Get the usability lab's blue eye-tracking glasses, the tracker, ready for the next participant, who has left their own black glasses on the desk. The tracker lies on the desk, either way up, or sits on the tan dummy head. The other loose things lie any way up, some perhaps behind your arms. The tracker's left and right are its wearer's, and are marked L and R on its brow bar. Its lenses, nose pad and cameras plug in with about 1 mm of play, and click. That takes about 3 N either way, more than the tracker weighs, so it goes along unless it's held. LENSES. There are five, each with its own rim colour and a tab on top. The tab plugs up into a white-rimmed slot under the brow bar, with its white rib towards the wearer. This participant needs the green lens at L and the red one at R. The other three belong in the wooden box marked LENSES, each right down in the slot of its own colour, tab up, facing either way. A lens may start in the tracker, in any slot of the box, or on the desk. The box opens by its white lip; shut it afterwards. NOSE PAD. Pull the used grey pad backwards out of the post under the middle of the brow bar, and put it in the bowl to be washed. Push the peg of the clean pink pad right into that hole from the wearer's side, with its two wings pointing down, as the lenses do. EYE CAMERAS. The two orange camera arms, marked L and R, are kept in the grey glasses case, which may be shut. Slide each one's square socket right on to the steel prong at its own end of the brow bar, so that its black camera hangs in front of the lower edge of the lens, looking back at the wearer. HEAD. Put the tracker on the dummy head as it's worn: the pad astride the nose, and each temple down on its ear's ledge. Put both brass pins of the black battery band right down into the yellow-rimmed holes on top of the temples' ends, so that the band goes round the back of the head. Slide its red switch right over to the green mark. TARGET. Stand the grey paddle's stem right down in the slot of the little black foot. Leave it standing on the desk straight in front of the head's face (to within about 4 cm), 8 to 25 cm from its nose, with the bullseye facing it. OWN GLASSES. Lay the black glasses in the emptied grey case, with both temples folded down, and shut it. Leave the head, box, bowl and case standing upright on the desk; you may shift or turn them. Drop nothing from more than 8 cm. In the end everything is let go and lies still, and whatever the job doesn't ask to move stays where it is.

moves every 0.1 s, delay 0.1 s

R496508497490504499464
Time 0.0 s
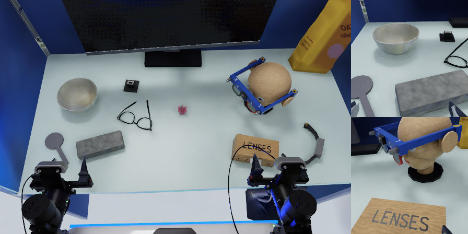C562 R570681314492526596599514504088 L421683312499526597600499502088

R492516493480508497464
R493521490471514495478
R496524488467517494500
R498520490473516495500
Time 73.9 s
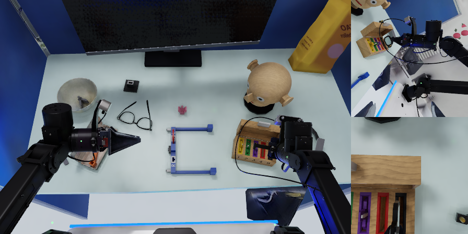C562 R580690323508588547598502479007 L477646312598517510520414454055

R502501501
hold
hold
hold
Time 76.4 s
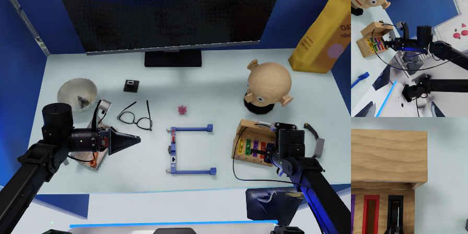C562 R581700323510587548598501479007 L477646312598517510520414454055

R499503500
R500502500
hold
hold
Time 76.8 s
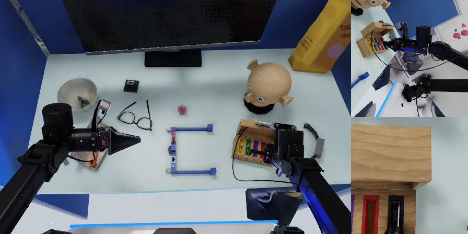C562 R580701323510587548598501479007 L477646312598517510520414454055

hold
hold
R500501500500500500514
R500501500500500500511
R500500500500500500508
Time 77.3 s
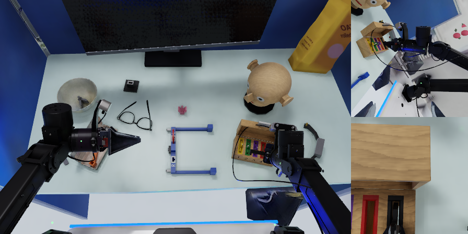C562 R581701323510587548598501479013 L477646312598517510520414454055

hold
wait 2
R498488494
R495477488
R479474497499504509500
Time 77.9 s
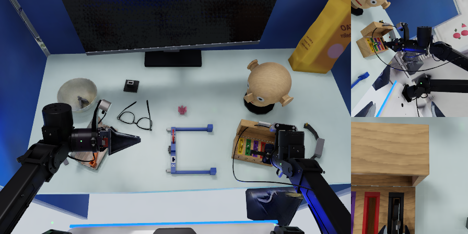C562 R580698322510587548598501479017 L477646312598517510520414454055

R465478507498507517500
R450483519496510526500
R442487526493512530500
R437490529491513530500
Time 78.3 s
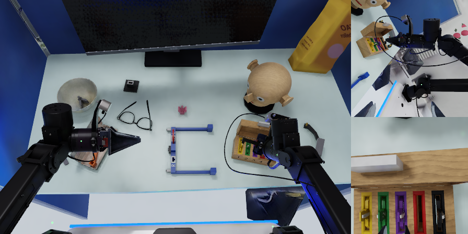C562 R566690327494589546594521472017 L477646312598517510520414454055

R436491529490513528500
R436493528488512526500 L508512509503501507500
R436494527486512525500 L516525517506502515500
R436498525484512523500 L521541528512504526500
